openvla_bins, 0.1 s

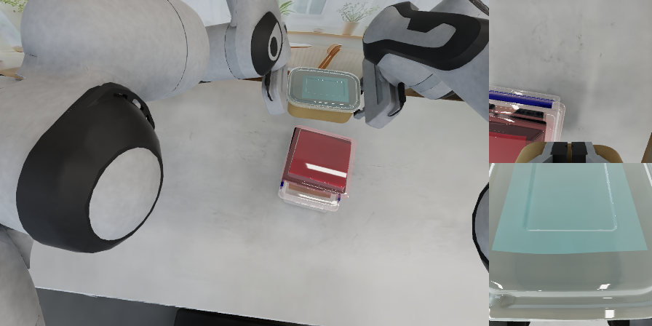R 270 -144 743, -38 41 83, 15 -86 49, 55. L 95 -167 753, 34 51 79, 10 -86 51, 3. Camera 768, 1 -49 -87

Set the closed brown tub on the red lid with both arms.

128 137 122 129 130 131 179 129 134 124 128 130 131 13
